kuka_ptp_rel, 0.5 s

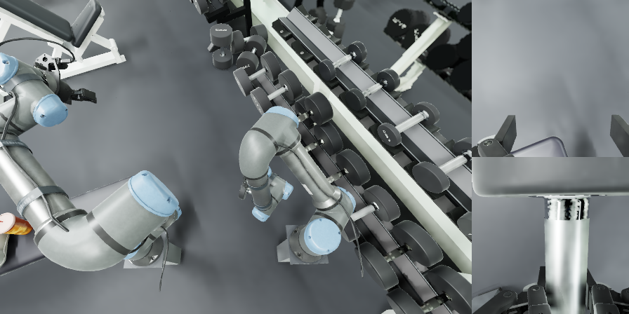R joints -39 -143 -143 13 92 -18, 296 -185 290, -6 -3 -100, 93 -37 -4, 33. L joints -44 -73 -101 -76 71 40, 469 518 920, 46 -1 -89, 3 -100 2, 87. Camera -123 -35 1574, 47 -1 -88, -2 -100 0

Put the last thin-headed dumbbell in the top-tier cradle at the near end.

R: PTP_REL {A1 -3.89, A2 25.84, A3 -1.51, A4 -25.54, A5 1.63, A6 0.42}
R: GRIP(0.0)
L: GRIP(87.5)
